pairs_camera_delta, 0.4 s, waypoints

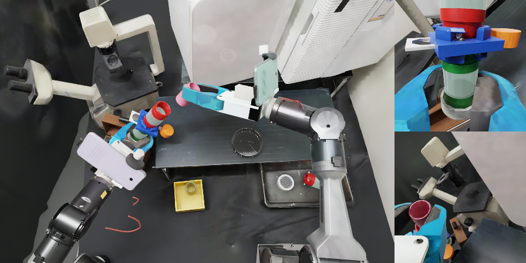R -10 -97 623, -84 -35 40, 52 -37 77, 34. L -163 -3 760, 37 -61 70, 74 65 16, 33. Camera 910, 0 -40 -92

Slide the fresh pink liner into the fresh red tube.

R: position x=-25 y=+8 z=-9 rotation rx=-6.2 ry=-7.5 rz=+1.0 grip=-1 | L: position x=+0 y=+0 z=+0 grip=-33
